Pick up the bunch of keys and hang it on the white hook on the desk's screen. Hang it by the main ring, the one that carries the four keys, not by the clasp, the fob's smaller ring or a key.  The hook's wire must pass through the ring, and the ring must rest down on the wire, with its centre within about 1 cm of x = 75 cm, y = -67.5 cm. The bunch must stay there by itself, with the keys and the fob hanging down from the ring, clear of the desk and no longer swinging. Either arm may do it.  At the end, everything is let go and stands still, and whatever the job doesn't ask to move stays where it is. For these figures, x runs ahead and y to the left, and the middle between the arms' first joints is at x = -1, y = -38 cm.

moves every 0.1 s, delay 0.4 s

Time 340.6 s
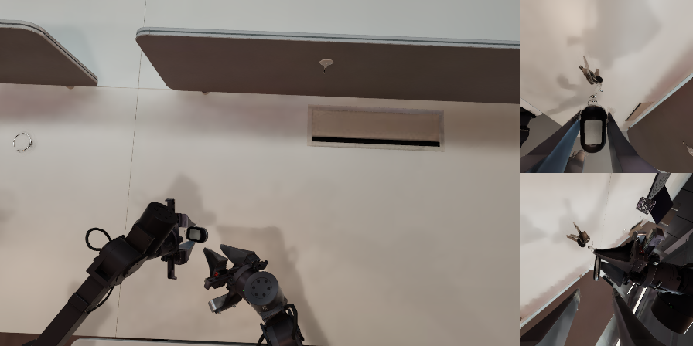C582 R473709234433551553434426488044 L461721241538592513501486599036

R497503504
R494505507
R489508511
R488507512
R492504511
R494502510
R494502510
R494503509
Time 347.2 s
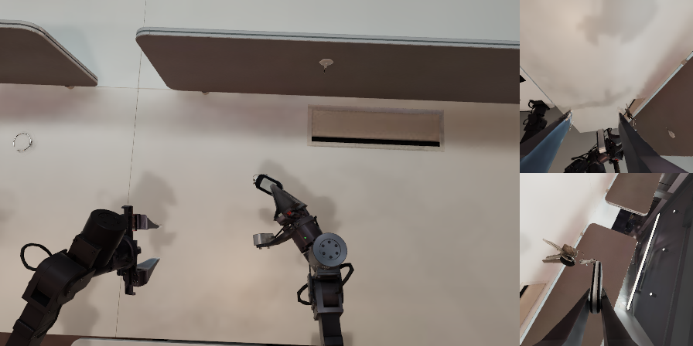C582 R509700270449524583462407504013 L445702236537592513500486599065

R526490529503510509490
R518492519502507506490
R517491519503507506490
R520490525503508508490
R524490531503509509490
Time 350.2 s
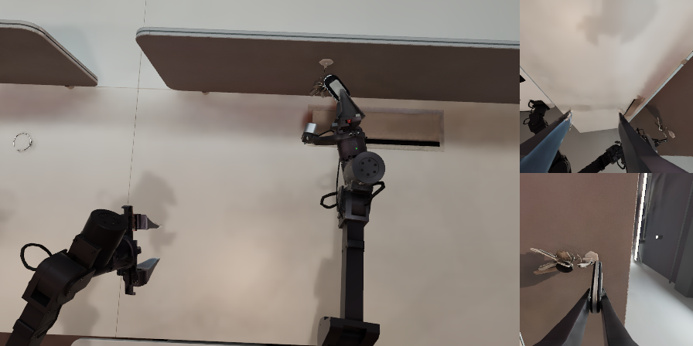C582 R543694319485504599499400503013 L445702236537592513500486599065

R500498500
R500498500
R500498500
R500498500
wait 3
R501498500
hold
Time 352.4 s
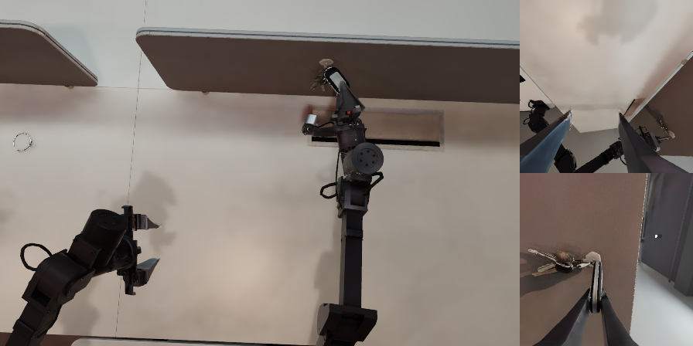C582 R544697325485502599500400502013 L445702236537592513500486599065

R501514486504503500490
R501518483506505501490
R503520483507507501490
R503523486509508501490
R503525489509509500490
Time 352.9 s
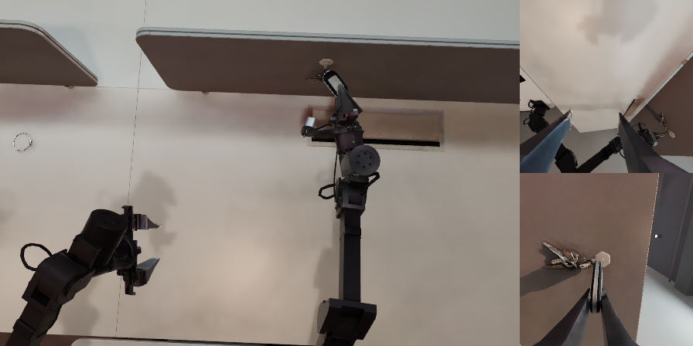C582 R544702323486500599500400500013 L445702236537592513500486599065

R502525497509508500490
R502524502508507500490
R501520503505505499490
R500515505504504499490
R501508506505504499490
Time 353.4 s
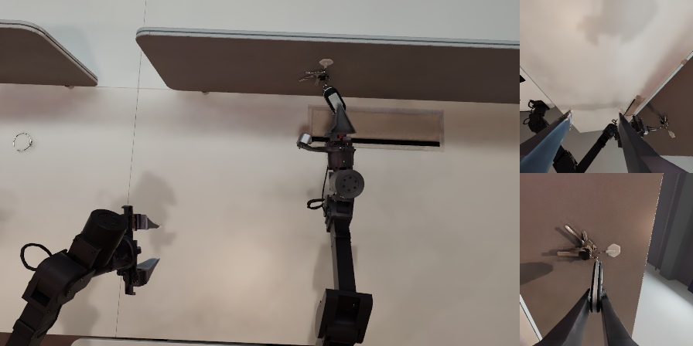C582 R545712317498485599500401485013 L445702236537592513500486599065

R501508506504504499490
R499508505503503499490
R499506504502502499490
R499505505502502499490
R499505506503503498490
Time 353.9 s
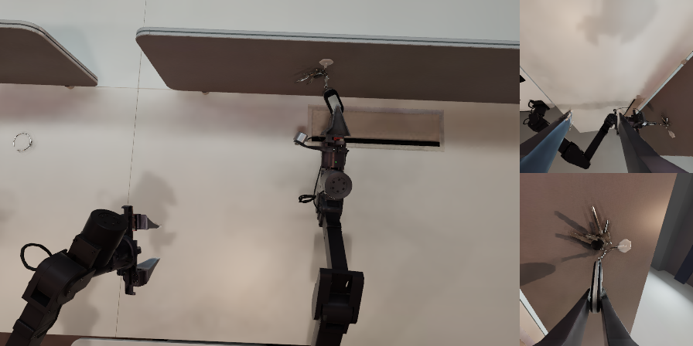C582 R546719319505477597499403477013 L445702236537592513500486599065

R499506506503503498490
R498504503
R498502501
hold
hold
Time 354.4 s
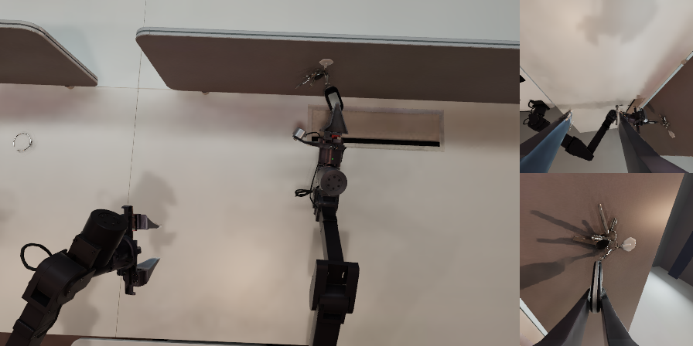C582 R546721322509472596497404472013 L445702236537592513500486599065

R498501501
R498501501
R498501501
R498501500
R498502500
R499502500
R499502500
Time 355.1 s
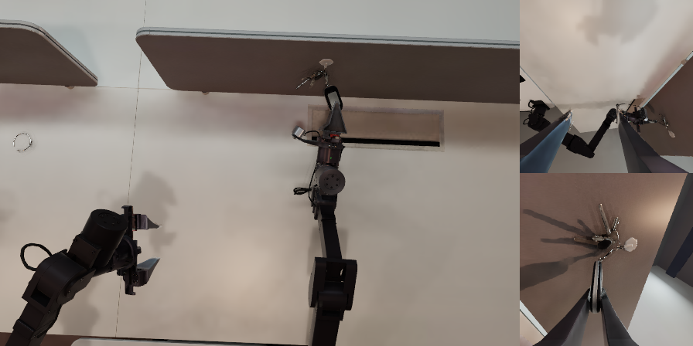C582 R546721322509472595496404472013 L445702236537592513500486599065

R498502500
R499502500
R499502500
R498502500
R499502500
R499502500
R499502500
R499502500
R498502500
R499502500
R499502501
R499502501
R499502500
R499502500
R499502500500500500540
R499502501500500500540
R499502501499500500530
R500503501499500500510
R501503501
R501503501
R501503501
R501504495
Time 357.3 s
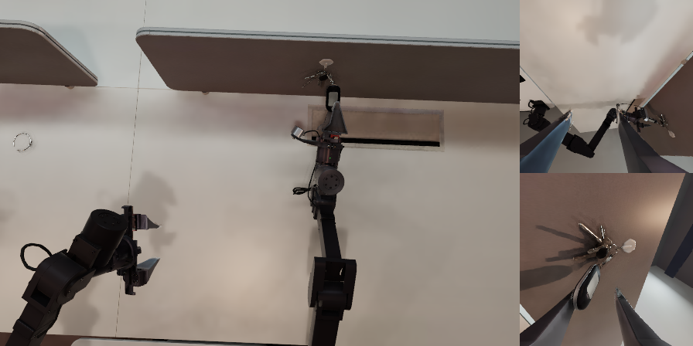C582 R546721322509471595496404471051 L445702236537592513500486599065

R501505490
R500503486
R501494484
R501491483501499500500
R500492483499498500500
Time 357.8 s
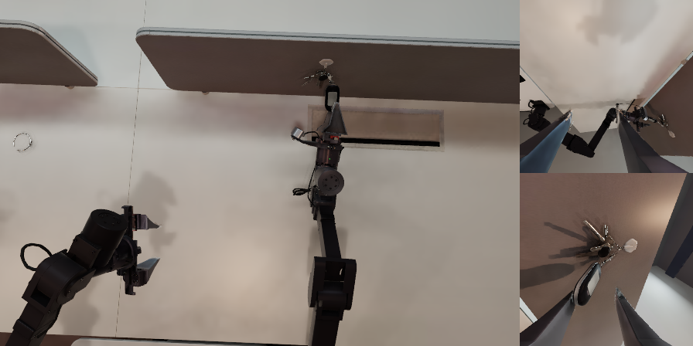C582 R546725321509473596496404474051 L445702236537592513500486599065

R501488480496497500500
R501485478495495501500
R501483478493494501500
R501488480492495501500
R500493483492496501500
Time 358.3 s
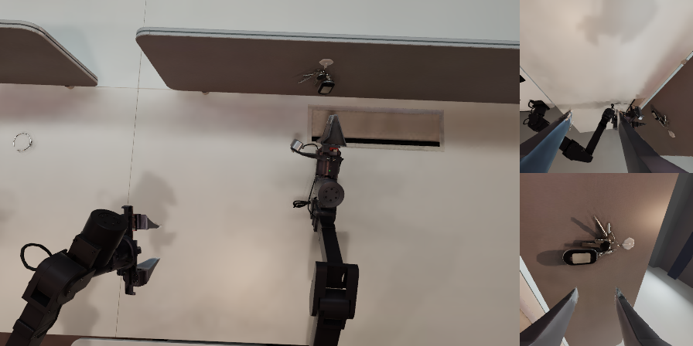C582 R545723312507476597496403476051 L445702236537592513500486599065

R500496487494496501500
R500497489495497501500
R501498491495498501500
R500497492496498501500
R500498493496498501500
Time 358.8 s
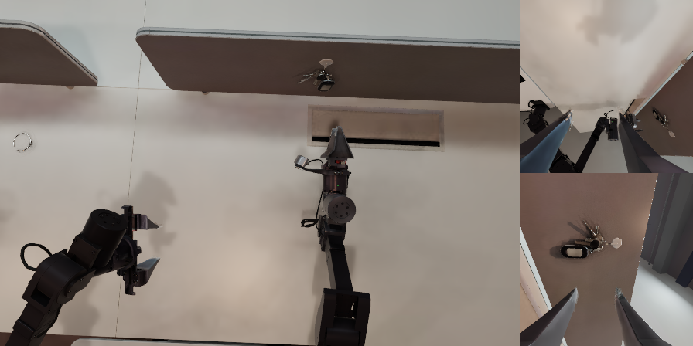C582 R545716303500484599498401484051 L445702236537592513500486599065

R501498492496498501500
R501498492496498501500
R500498494497499501500
R500501497
R500502498
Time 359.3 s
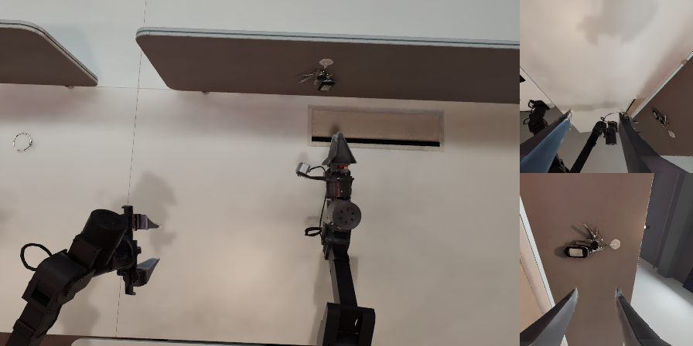C582 R545715300497489599499401489051 L445702236537592513500486599065

R501502499
hold
hold
hold
hold
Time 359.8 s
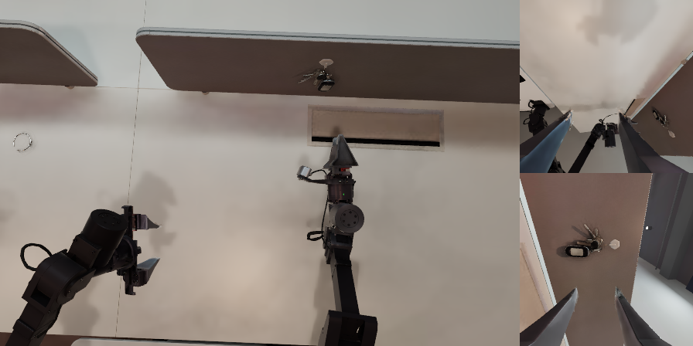C582 R545714298496491600499400491051 L445702236537592513500486599065

hold
hold
hold
hold
hold
hold
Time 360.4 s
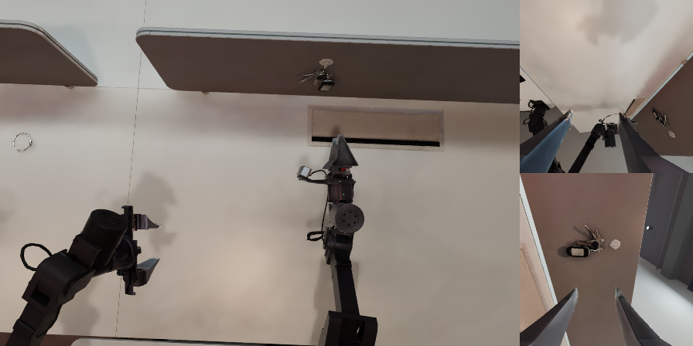C582 R545714298496492600500400492051 L445702236537592513500486599065

hold
hold
hold
hold
hold
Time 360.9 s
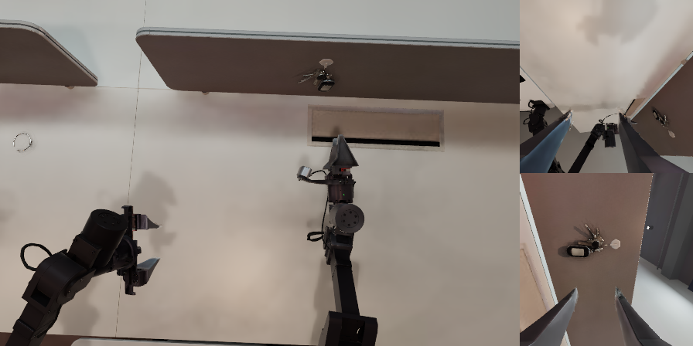C582 R545714298496492600500400492051 L445702236537592513500486599065

done
